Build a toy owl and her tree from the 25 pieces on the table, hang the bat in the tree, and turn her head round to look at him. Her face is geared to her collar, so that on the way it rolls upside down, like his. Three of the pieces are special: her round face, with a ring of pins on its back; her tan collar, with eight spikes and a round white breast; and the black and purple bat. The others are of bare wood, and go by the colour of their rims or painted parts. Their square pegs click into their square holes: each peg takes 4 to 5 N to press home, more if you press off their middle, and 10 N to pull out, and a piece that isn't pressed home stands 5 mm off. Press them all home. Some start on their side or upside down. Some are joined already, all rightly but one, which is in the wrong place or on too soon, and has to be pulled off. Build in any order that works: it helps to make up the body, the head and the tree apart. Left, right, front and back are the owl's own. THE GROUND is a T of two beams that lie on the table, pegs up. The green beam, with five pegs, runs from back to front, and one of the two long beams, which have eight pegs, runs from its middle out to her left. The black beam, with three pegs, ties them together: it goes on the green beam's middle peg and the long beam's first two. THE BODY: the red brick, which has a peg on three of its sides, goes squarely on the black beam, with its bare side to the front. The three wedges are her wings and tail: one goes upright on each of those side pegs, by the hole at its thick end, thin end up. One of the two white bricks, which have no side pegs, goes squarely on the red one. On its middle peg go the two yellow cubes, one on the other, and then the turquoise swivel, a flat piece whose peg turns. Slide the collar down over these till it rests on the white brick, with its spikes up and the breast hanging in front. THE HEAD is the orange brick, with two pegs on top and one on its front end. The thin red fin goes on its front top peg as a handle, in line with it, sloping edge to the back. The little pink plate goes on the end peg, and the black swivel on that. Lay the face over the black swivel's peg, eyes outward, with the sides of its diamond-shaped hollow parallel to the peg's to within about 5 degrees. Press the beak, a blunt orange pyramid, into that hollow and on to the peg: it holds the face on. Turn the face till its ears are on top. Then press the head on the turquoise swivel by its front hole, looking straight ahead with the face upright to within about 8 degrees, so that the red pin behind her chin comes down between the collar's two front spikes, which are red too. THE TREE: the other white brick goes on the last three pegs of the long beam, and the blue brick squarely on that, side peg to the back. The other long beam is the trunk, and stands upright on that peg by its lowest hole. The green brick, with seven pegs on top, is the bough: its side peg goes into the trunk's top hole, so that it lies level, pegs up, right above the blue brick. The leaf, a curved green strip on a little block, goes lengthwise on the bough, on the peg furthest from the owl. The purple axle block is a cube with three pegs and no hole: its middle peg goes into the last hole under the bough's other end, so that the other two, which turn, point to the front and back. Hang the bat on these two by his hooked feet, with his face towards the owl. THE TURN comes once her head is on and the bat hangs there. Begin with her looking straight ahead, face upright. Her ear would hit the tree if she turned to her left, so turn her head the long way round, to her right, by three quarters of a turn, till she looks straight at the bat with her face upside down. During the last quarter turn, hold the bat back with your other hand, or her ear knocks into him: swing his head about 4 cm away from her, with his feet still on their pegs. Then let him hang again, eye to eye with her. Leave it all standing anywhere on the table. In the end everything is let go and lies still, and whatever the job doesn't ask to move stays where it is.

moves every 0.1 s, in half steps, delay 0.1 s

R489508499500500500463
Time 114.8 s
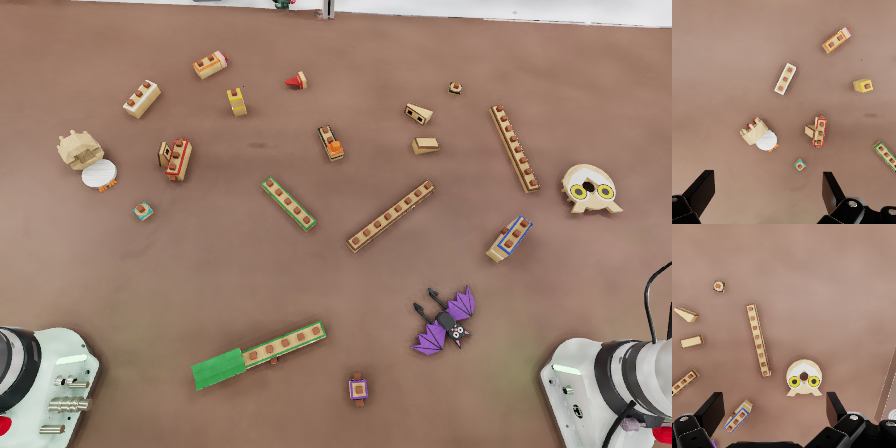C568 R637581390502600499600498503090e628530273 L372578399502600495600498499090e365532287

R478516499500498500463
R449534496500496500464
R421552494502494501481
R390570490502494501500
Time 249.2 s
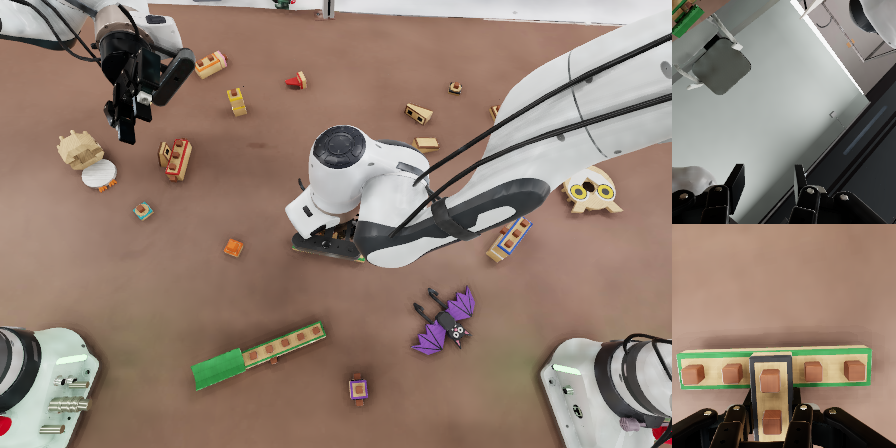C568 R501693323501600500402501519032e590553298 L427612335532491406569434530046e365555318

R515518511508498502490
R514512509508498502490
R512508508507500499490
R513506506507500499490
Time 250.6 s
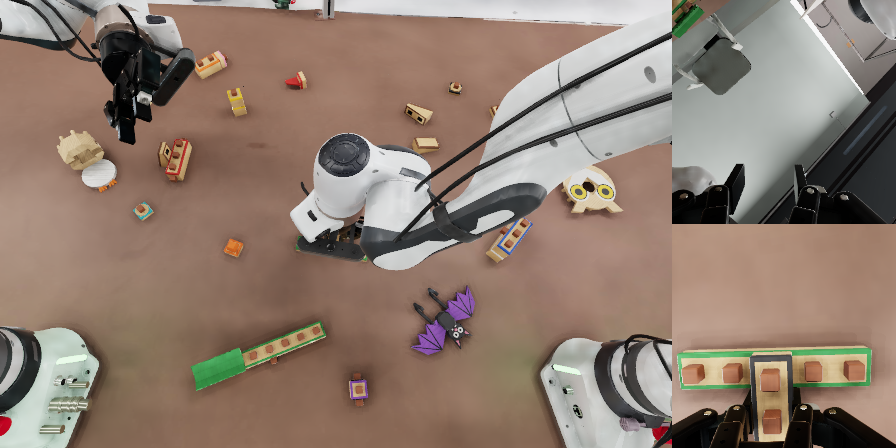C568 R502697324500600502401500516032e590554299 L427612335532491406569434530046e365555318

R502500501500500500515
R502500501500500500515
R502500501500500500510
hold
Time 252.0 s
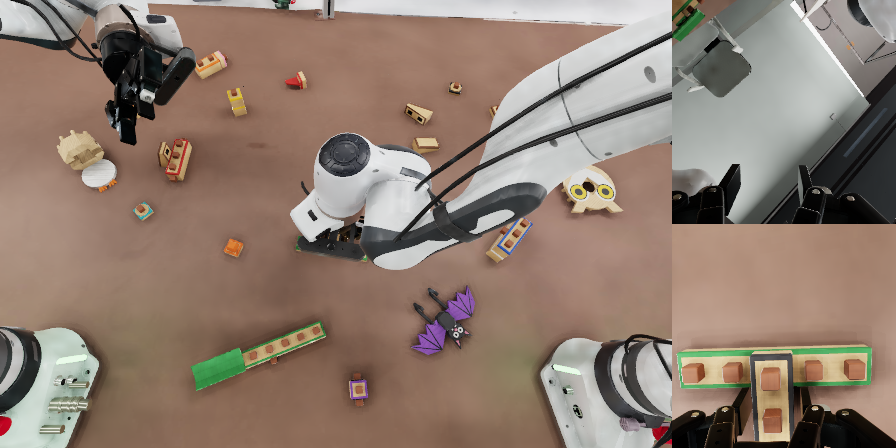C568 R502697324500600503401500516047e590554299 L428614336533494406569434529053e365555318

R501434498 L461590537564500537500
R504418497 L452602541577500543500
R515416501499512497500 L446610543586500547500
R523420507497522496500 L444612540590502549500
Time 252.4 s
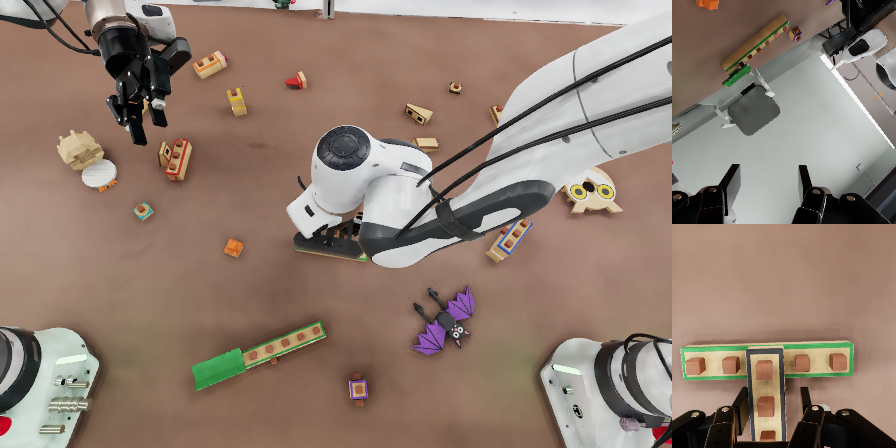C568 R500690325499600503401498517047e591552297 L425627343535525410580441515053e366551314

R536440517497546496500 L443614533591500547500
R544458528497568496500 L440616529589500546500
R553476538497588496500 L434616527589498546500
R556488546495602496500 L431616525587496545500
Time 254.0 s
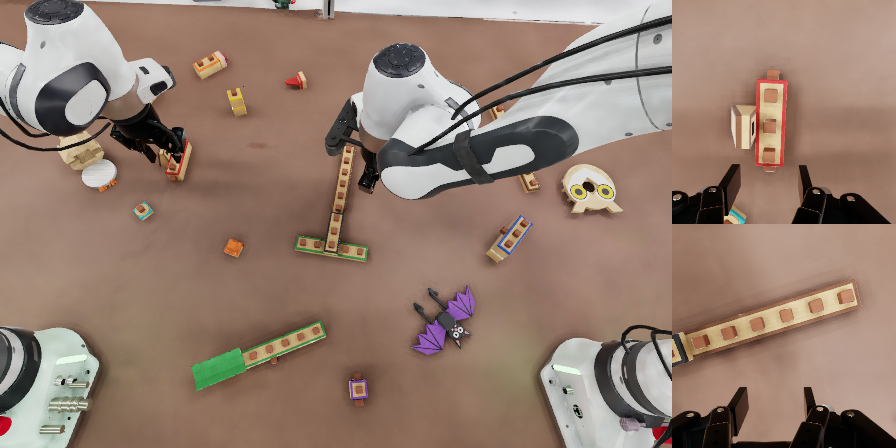C568 R524683355503600501549497587053e596546293 L408678363502600500600498494053e373532284

R543480545498614499500 L496510505503506504500
R542480542498614499500 L496510505502506505500
R542478542498614499500 L495510502500506504500
R543478540498614499500 L497510501501506503500
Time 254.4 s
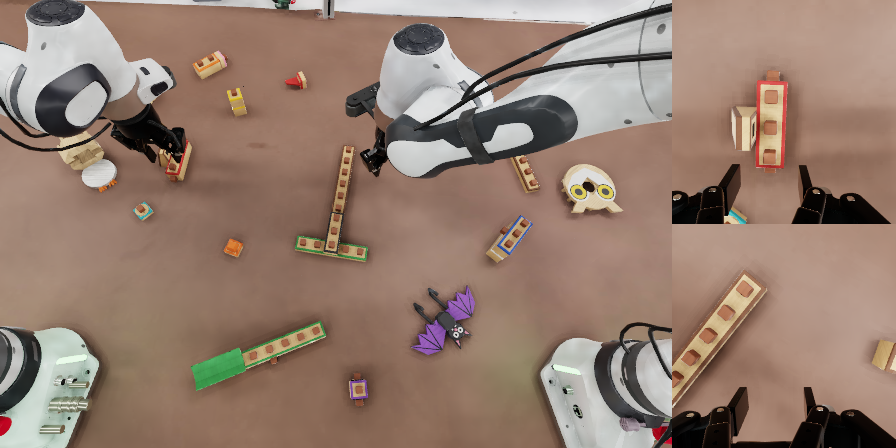C568 R531683363503600501588497546053e596546293 L408678363501600500600499493053e373532284

R543476540497614501500 L499506502
R544476538499614502500 L498504504
R544476538499612502500 L499500502
R545476537497612501500
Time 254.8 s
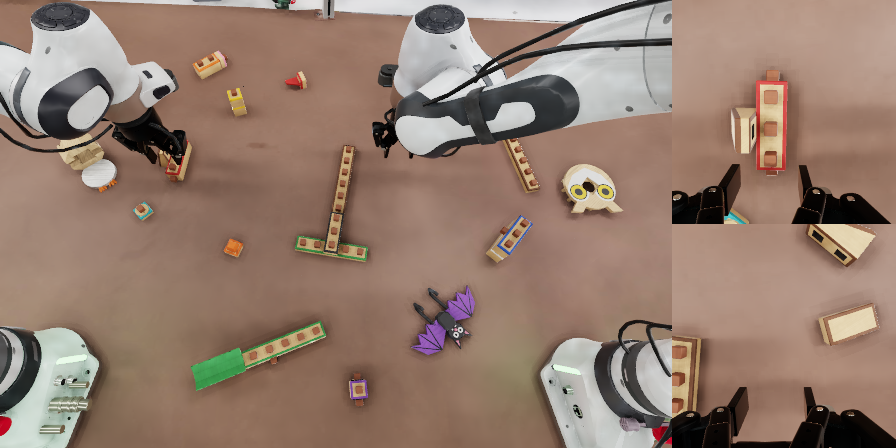C568 R539681371502600501600498491053e596546293 L408680363500600500600500492053e373532285

R543474536496612503500
R543474536496614503500
R543474536498614504500
R544474534498612504500
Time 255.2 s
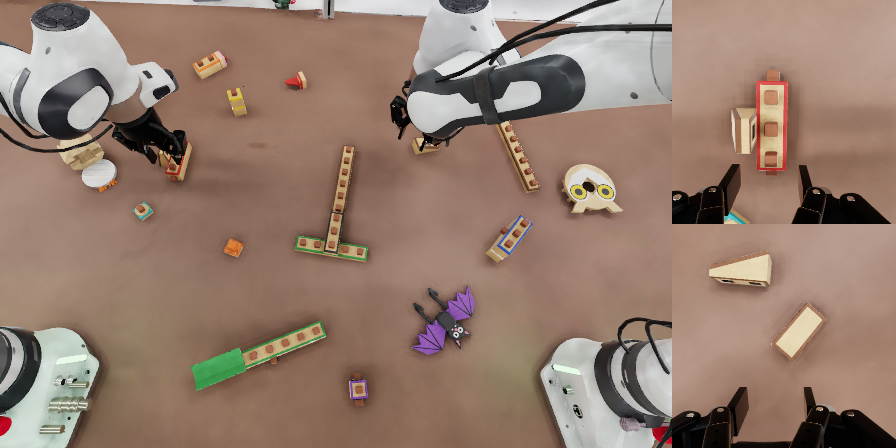C568 R547679379502600502579500438053e597546293 L408680363500600500600500491053e373532285

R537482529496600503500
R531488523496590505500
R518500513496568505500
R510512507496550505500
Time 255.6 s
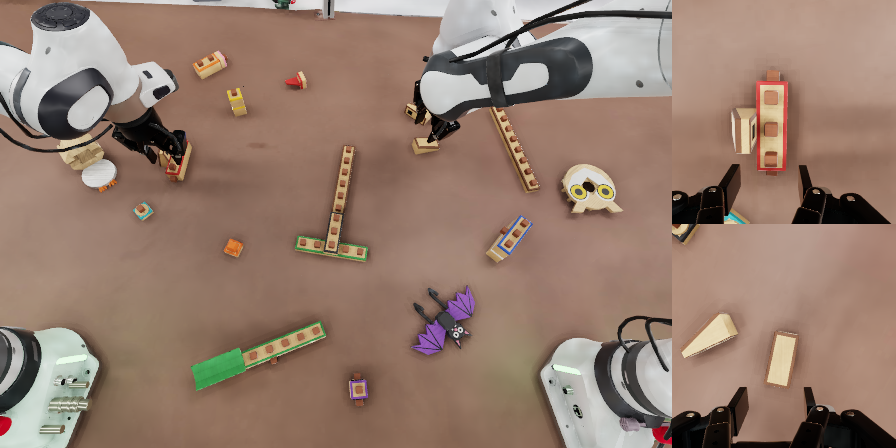C568 R555678384501600503540502408053e597546294 L408680363500600500600500491053e373532285

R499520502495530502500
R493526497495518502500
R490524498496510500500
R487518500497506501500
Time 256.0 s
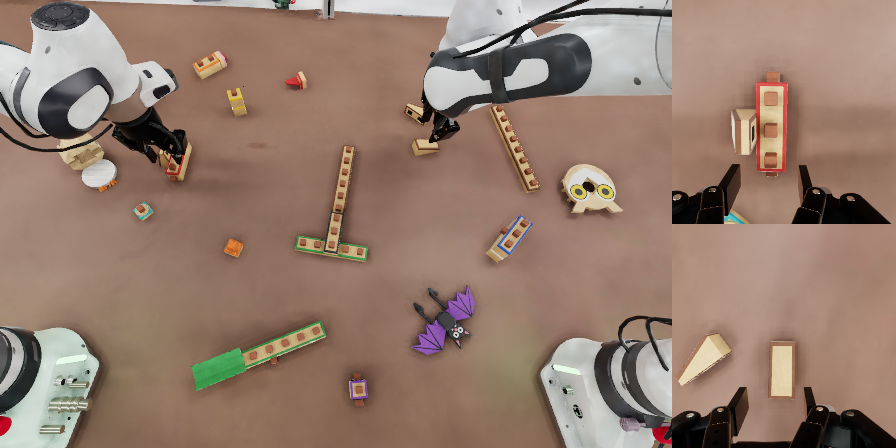C568 R557679385501600501526501403053e597546294 L408679364500600501600500491053e373532285

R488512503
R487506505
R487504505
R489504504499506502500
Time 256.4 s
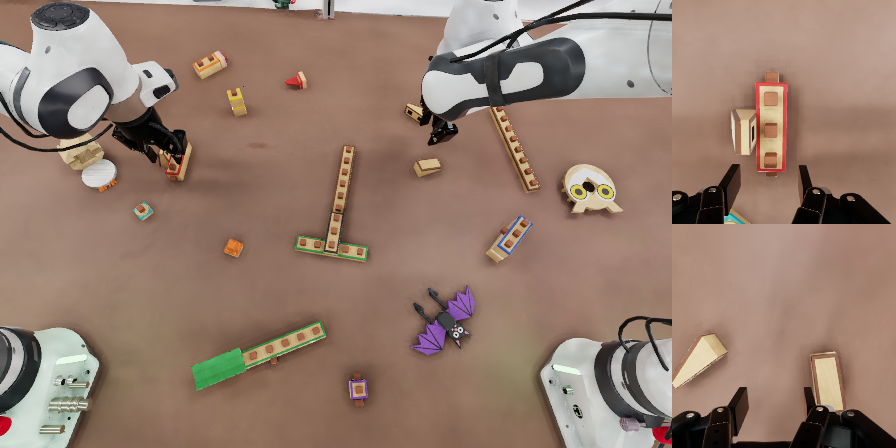C568 R557681384501600501526501403053e596547295 L408679364500600501600500491053e373532285

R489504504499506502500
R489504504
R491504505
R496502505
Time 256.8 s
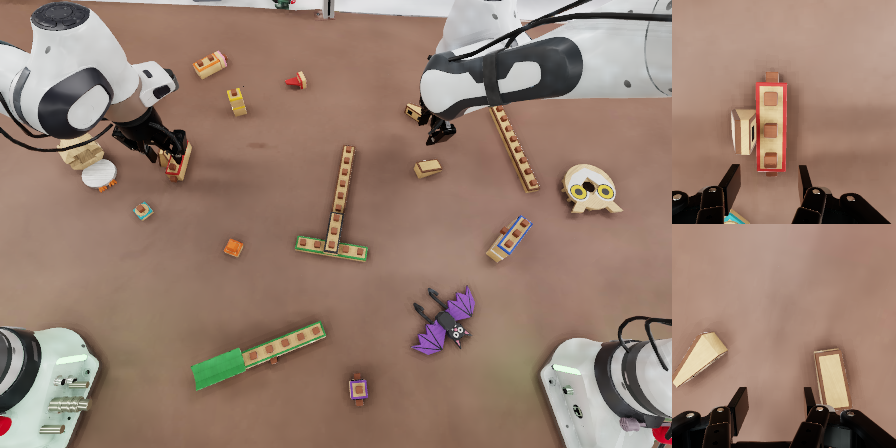C568 R556681385500600501524501403053e596547295 L408679364500600501600500491053e373532285

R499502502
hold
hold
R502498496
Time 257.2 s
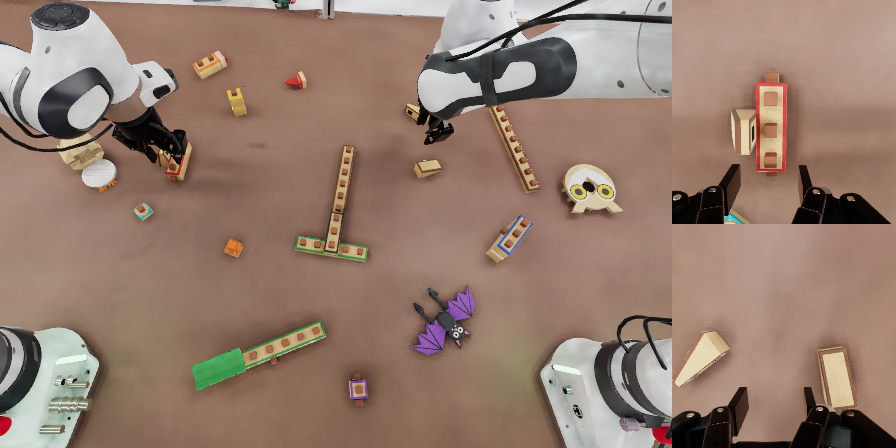C568 R555681385500600501523501403053e595548295 L408679363500600501600500491053e373532285

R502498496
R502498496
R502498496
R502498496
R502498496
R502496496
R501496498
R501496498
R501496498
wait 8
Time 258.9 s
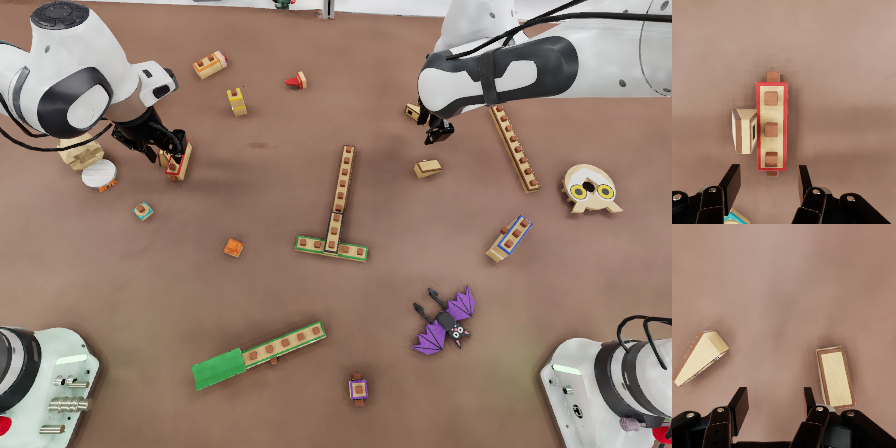C568 R555681385500600501523501403053e595548295 L408679363500600501600500491053e373532285

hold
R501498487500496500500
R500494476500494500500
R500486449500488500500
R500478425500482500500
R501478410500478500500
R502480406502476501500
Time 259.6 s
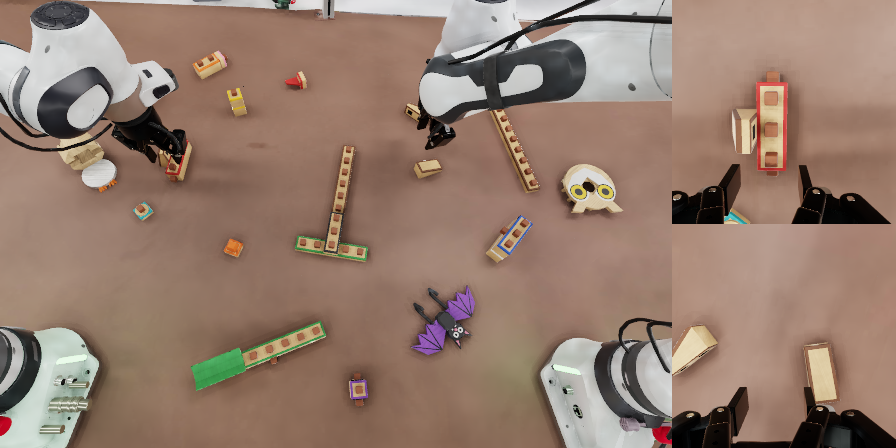C568 R555680380500600499526499403053e596545292 L408679363500600501600500491053e373532285

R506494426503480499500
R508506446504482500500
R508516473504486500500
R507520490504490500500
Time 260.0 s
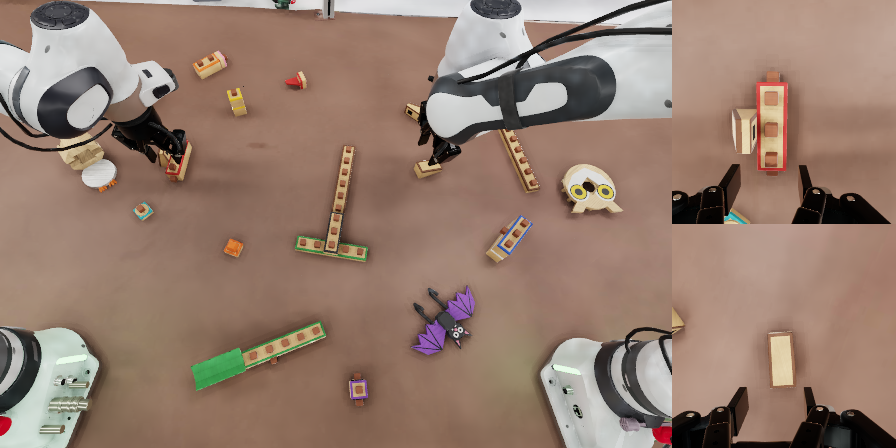C568 R555678368500600498532498405053e599541287 L408679363500600501600500491053e373532285

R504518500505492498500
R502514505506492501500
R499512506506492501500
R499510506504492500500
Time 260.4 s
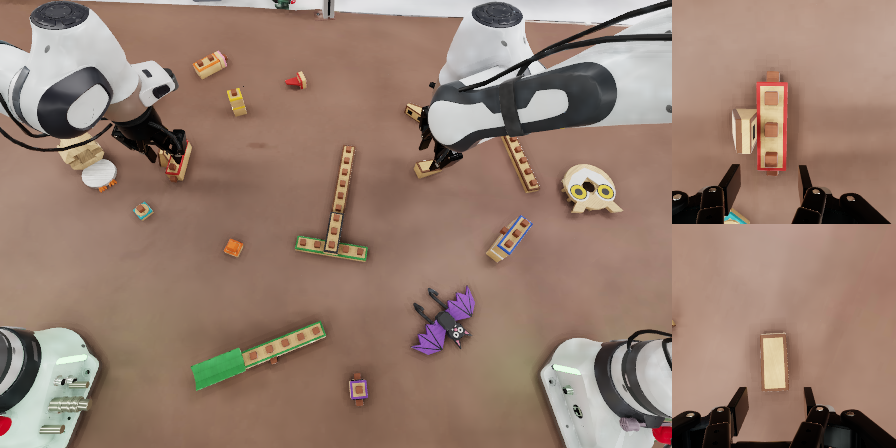C568 R555680367500600498533498406053e599540286 L408679363500600501600500491053e373532285

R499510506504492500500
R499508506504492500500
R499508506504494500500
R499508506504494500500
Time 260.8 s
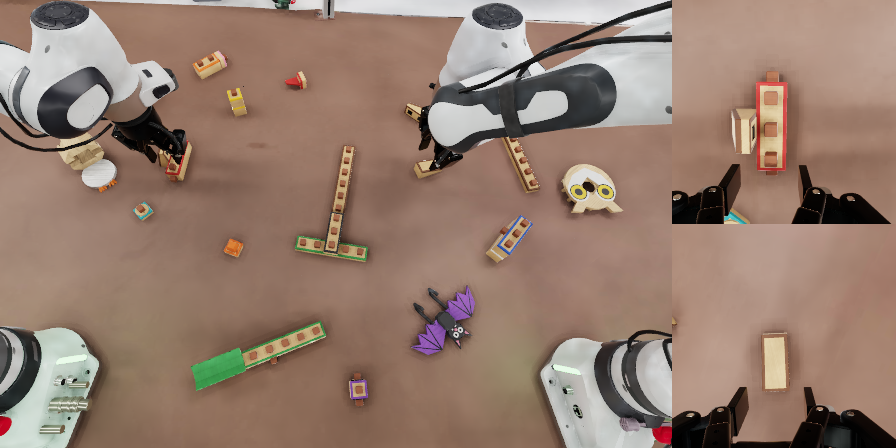C568 R555680367500600498534499406053e599540286 L408679363500600500600500491053e373532285

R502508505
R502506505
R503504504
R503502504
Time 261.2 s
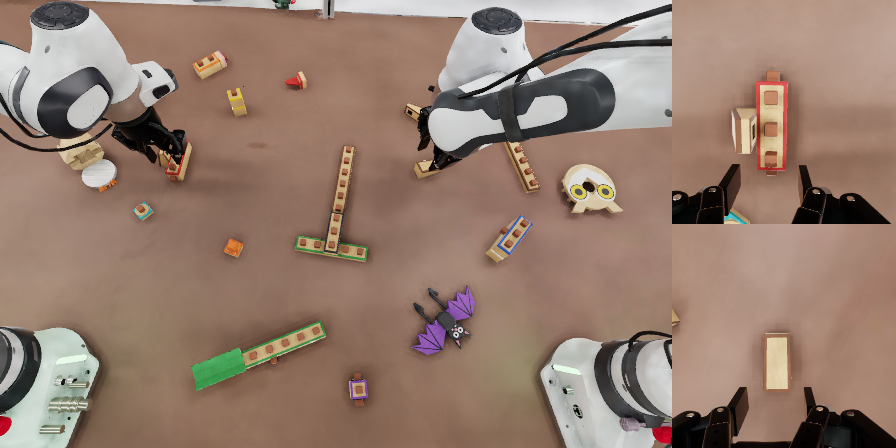C568 R555681367500600500536500407053e599540286 L408679363500600500600500491053e373532285

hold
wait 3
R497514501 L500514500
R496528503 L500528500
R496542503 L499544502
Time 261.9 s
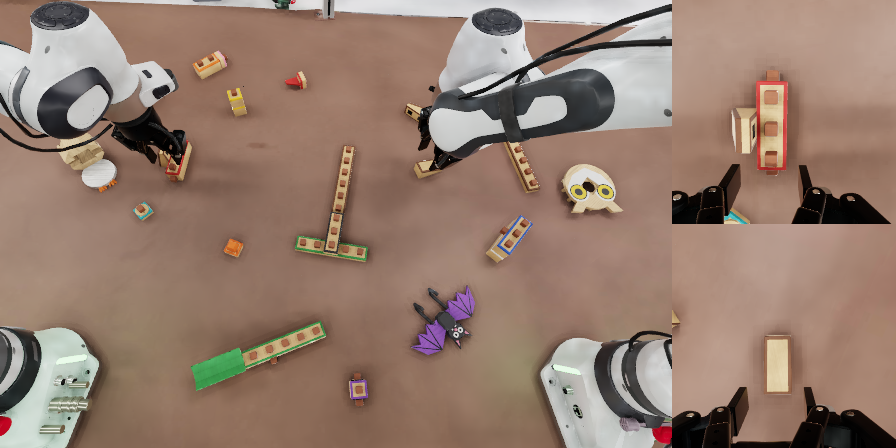C568 R555681368500600500536500407053e599541287 L408679363500600500600500491053e373532285

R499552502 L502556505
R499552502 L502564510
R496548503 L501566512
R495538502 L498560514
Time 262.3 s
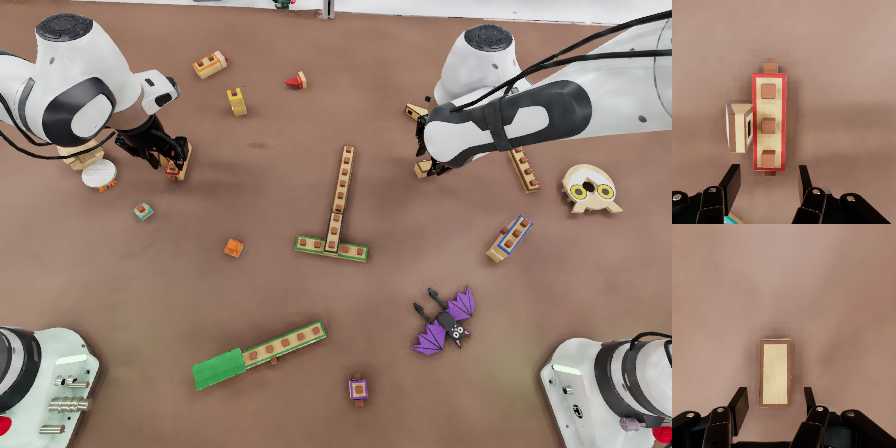C568 R556688367501600501537500407053e597544290 L408684361501600500600499491053e373533288

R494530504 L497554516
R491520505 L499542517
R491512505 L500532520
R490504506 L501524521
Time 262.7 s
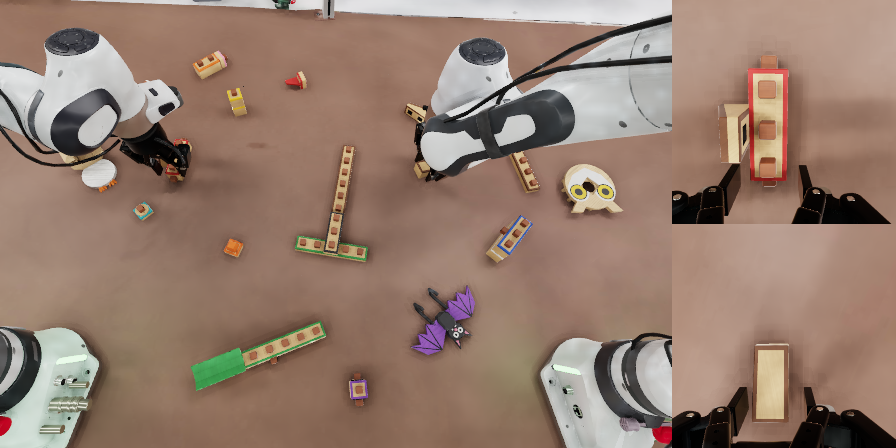C568 R556693367501600501537500407053e595546292 L408689361502600499600498491053e374535292

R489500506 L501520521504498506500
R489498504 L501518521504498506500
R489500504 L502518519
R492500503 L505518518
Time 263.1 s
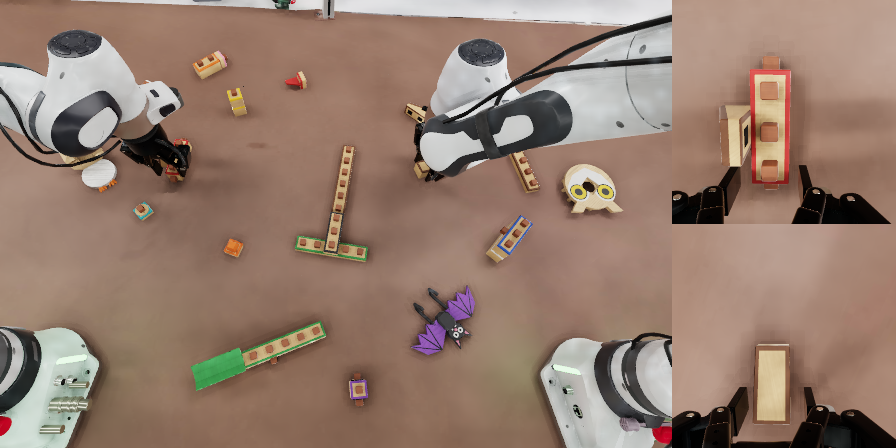C568 R556694367501600501537500407053e595546292 L407690361501600500600499491053e374536293

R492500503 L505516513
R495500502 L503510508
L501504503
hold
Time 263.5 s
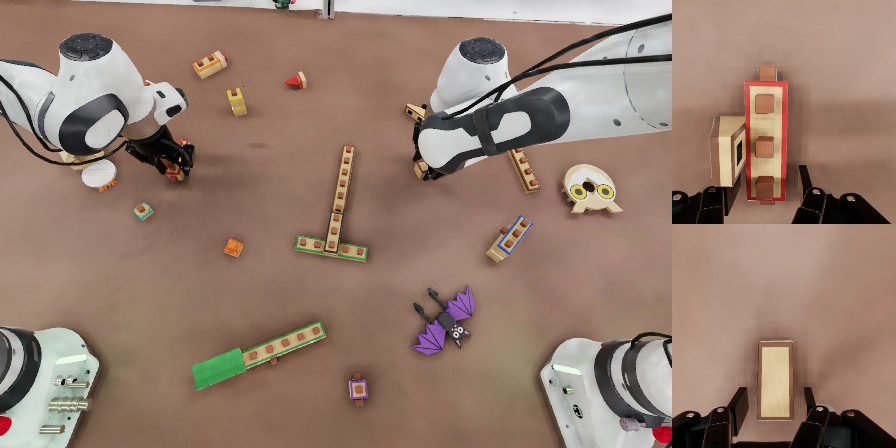C568 R555693368500600501536501407053e594546292 L408692363500600500600501491053e375538296

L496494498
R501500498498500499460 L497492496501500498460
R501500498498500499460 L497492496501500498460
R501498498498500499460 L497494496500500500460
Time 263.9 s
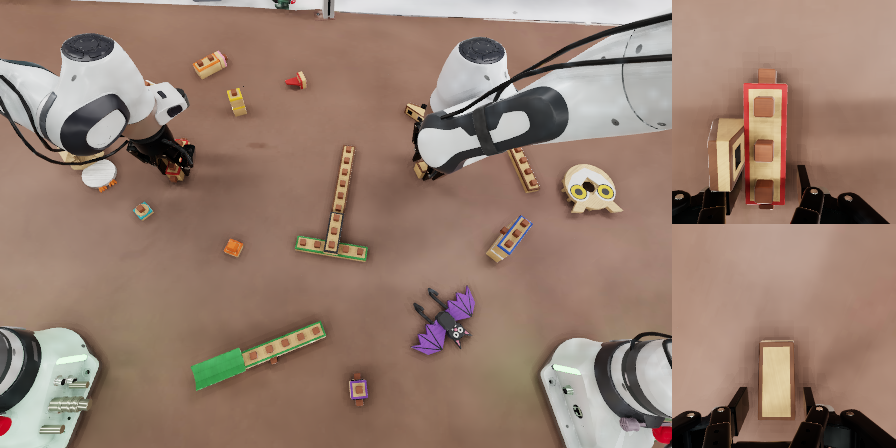C568 R555694368499600500536501407043e594547293 L408693364500600500600500492042e375538297

R501498498499500497465 L495494496500500500466
R501500498501500498468 L495494496500500500468
R501500498501500498468 L495494496500500500468
R500500500501500498468 L495494496500500500468
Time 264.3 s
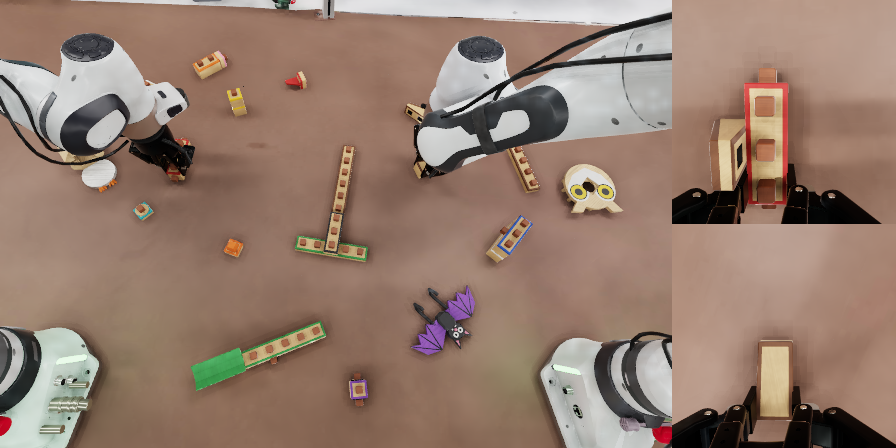C568 R555694368500600500536500407032e594547293 L408693364500600500600500492032e375538297

L495494496
L498494495
L498494495
L500496496
R504500502 L500498496
R505500503
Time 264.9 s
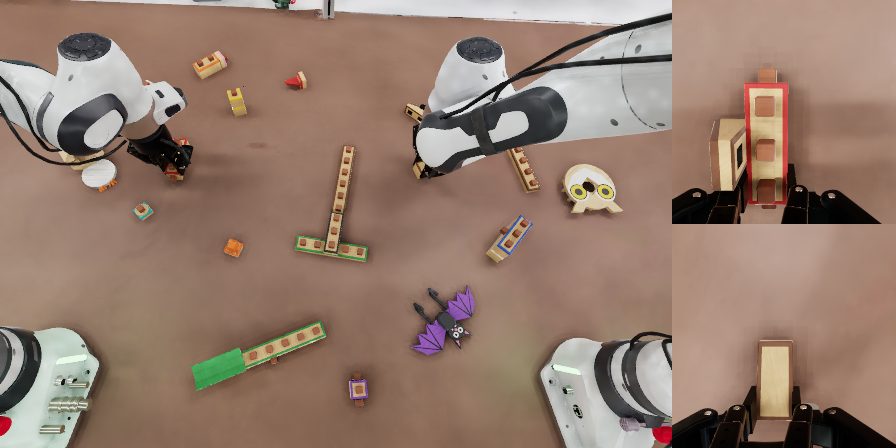C568 R555694368500600500537500407032e594547293 L407692364499600501600501492032e375537296

R505500503
hold
hold
hold
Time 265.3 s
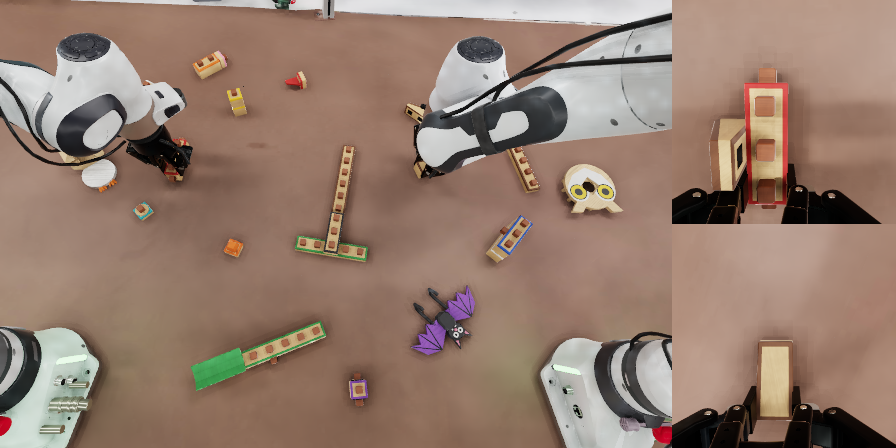C568 R555694368500600500536500407032e594547293 L407692363499600501600501492032e375537295

hold
hold
hold
hold
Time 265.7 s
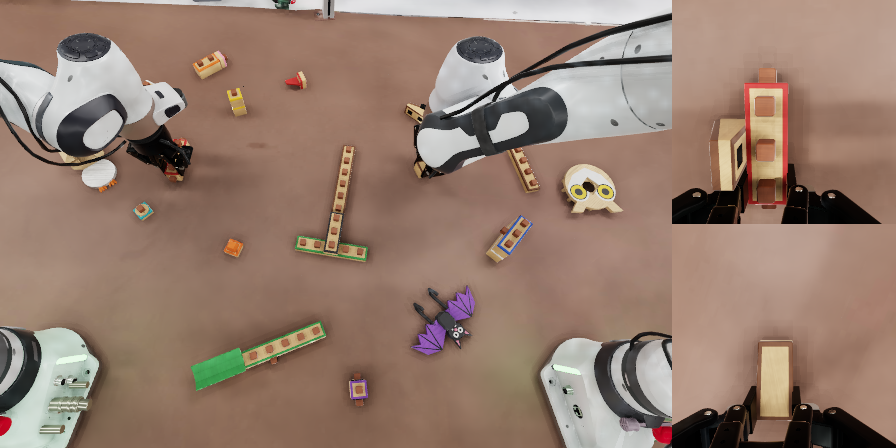C568 R555694368501600500536500407032e594547292 L407692363499600501600501492032e375537295

R500494500 L502496501
R500490500 L502492501
R500478500 L502480501
R500464500 L502470501
R494448499499496502490 L504456502499498497490
R487434499501490503490 L505444503497496496490
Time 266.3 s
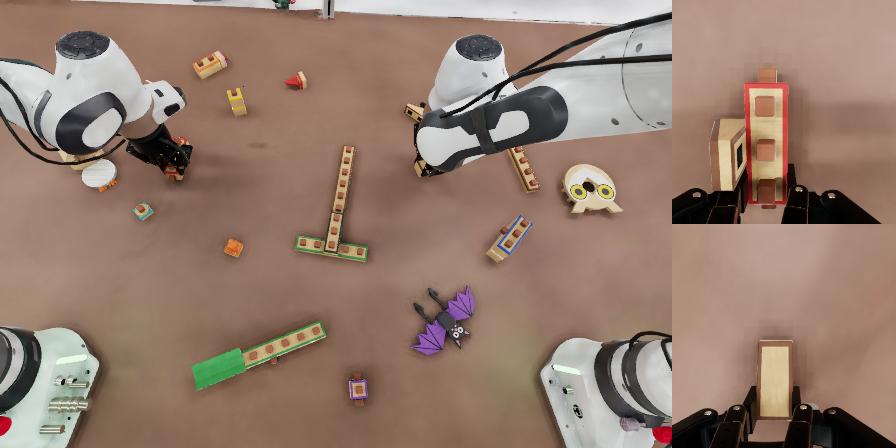C568 R555692369501600500536500407032e594546292 L408690363500600500600500491032e374537294

R463424503505470504490 L522440506493486488490
R443422508507452503490 L536440508490478480490
R410422513511426505490 L561442516482466467490
R385426519513408506490 L578446521476456458490
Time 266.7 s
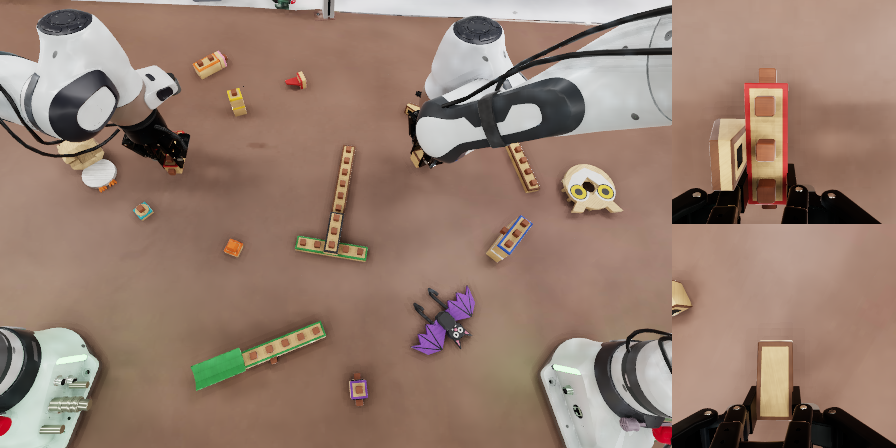C568 R550684371501600503549503413032e595544289 L411682363507600497600493499032e373534289

R369428520515394505490 L594450526466448451490
R363428519516388503490 L603454531460446448490
R362428517518386500490 L609458536451444448490
R360428516521386499490 L614464540447446448490
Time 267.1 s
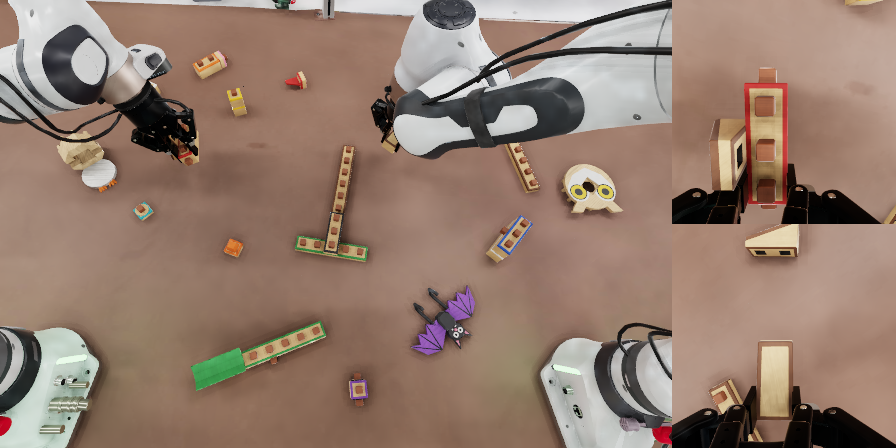C568 R531673373495599511585510448032e594543288 L423673364532594486592472528032e371534289

R359428513521388497490 L616470544440446450490
R356430510521388497490 L619474547434446451490
R356430505524388496490 L619476547429450453490
R353428502525388494490 L619474547425452453490
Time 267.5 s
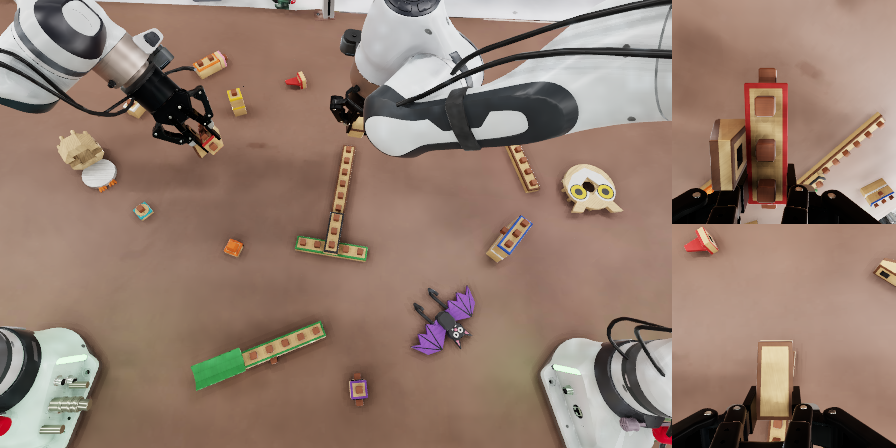C568 R510662374489598518599511502032e592544287 L438665366559576474573463558032e369538297

R356424496528390493490 L613474547425458458490
R355422489528390493490 L605476545427464463490
R359422484530394492490 L588480539437472470490
R363422482530396492490 L572482534447478477490
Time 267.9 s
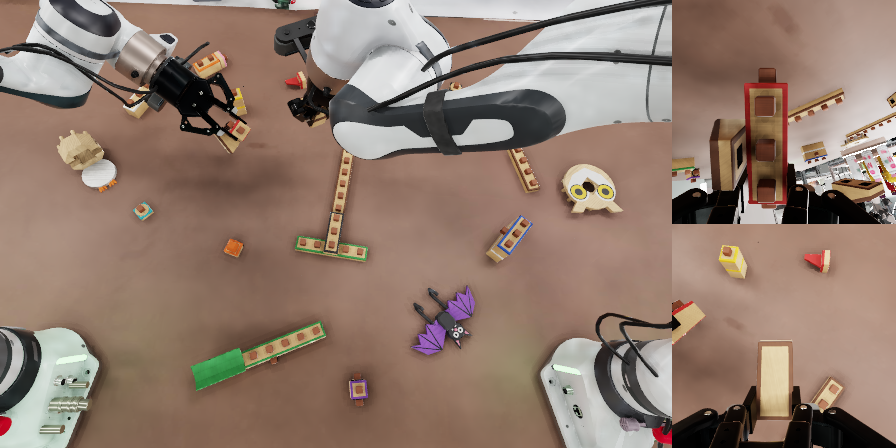C568 R488650372481595524584502555032e589546287 L454659370578552466553474581032e366546308

R379444485526412492490 L549488527463486485490
R394464490523426493490 L533492520476490491490
R421494503515448496490 L519496516484492497490
R442518510510466498490 L512500512487494499490
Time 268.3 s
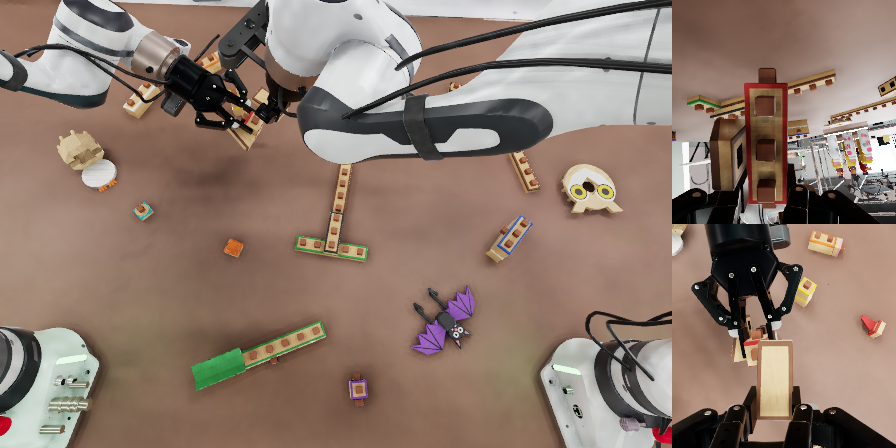C568 R472641368474593528554490584032e586549288 L460656372584540463547482587032e366551314

R460524514504478500490 L508504511487494499490
R469522514502486501490 L506506510489496499490
R473512511501490503490 L506508511489496499490
R476502509502490505490 L506508511488496501490
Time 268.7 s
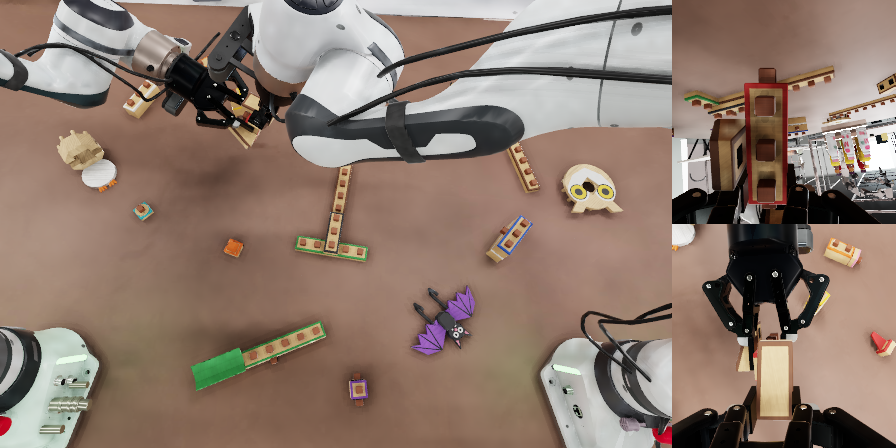C568 R468646369474593528547487587032e583552290 L461655372584539463546483587032e365551314

R479496503502492505490 L506510511491496500490
R481492502502492505490 L505510509494496499490
R484490501502492505490 L504508506
R484490501502492505490 L503506504
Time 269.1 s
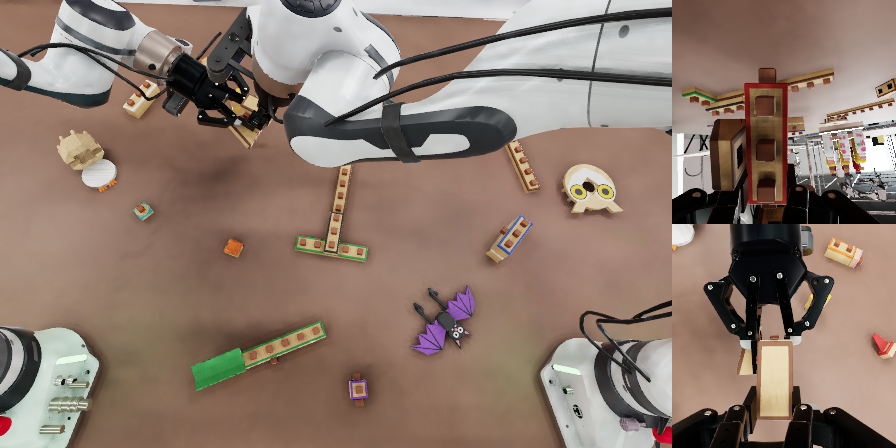C568 R467647370474592528546487588032e582553291 L461655373585538463544486589032e365552315

R484492501501492503490
R487494500501492503490
R489496499 L501496498
R493500501 L499496497
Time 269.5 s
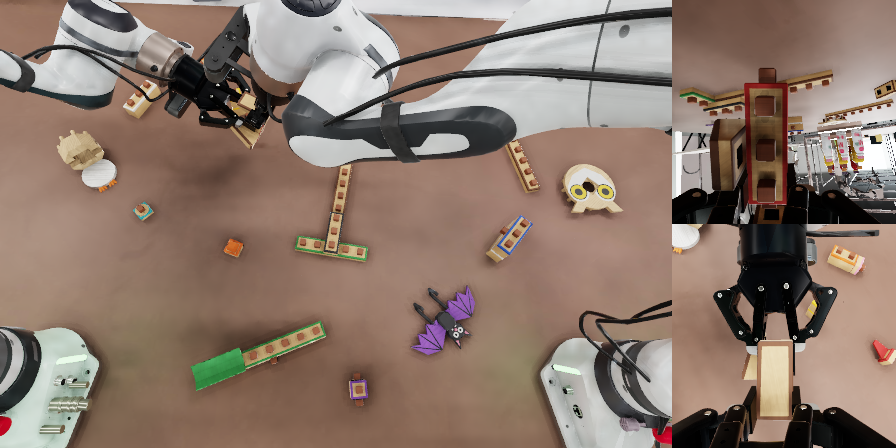C568 R466646370472592528544486589032e582554291 L462656374585537463544487589032e365553316

L500498496
L500498496
L499498497
L499498497
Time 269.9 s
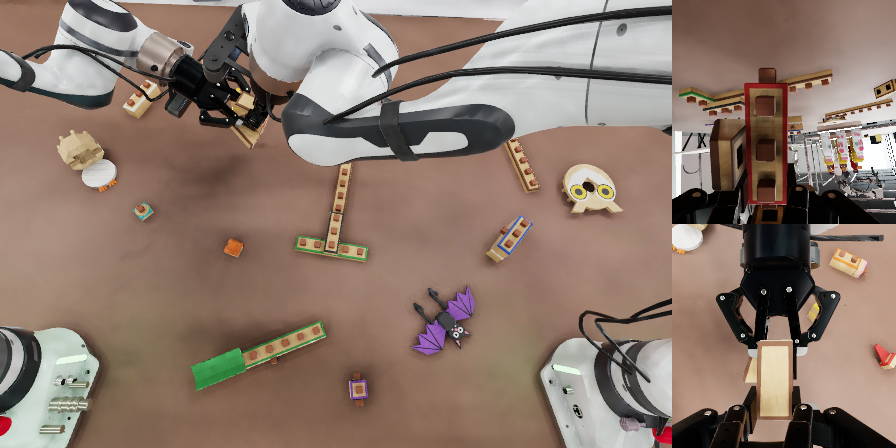C568 R465646370471592528543486589032e582554292 L462656374585537463544487589032e365553316

L499498497
R500498496 L497498496
L497498496
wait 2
L497500496
L498502495
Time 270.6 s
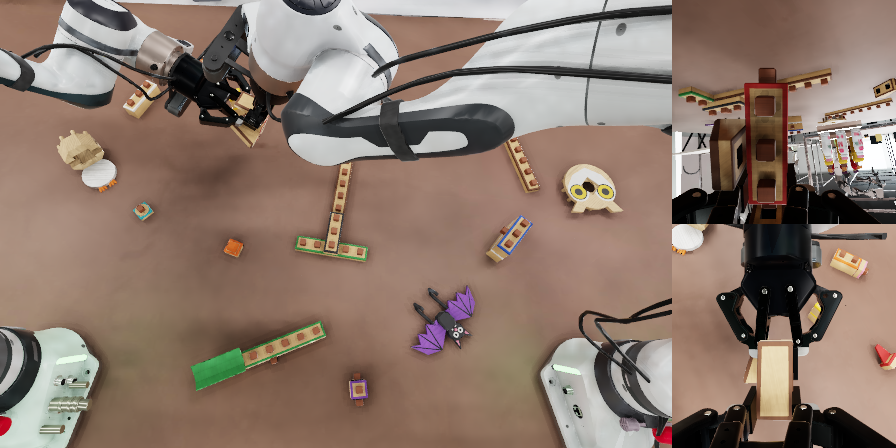C568 R465646370471592528543487589032e582554292 L462656374585537464544486589032e365553316

L498502495
L499504497
hold
hold
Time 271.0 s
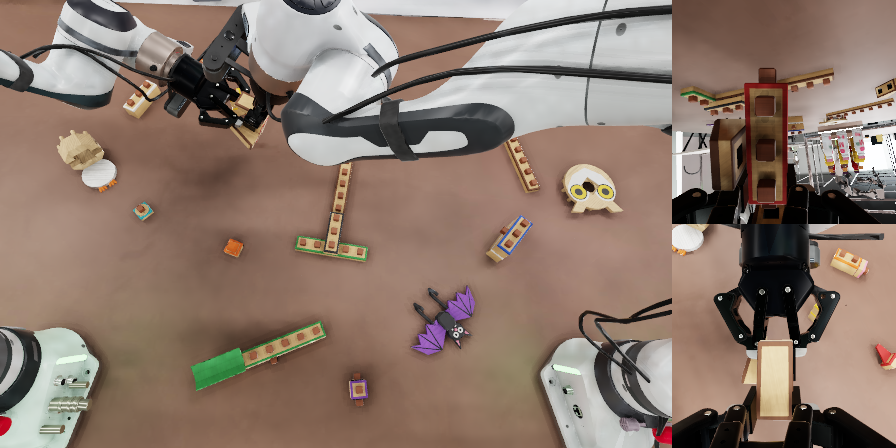C568 R465646370471592527543487589032e582554292 L462656373585537463544487589032e365552315

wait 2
R500502500
R498504499
R496508500
R496510500
R495512502
R495512502
R495512502
R495512502
R495510502
